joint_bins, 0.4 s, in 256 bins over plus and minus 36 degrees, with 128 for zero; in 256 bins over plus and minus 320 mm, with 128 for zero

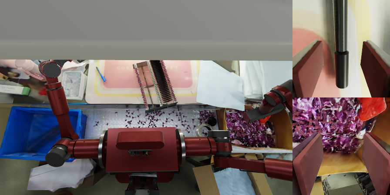R joints 95 48 -73 -115 123 107 9, 174 -643 225, -14 -44 -89, 32 -87 38, 36. L joints -36 87 40 -50 -137 81 -113, 684 224 198, 17 -3 -98, 97 -18 18, 34. Torso joints 386. Base. Camera 65 -20 1036, 28 -1 -96, -2 -100 0

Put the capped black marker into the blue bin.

128 128 128 128 128 128 128 100 130 125 131 119 130 119 119 92 128 128 128 128
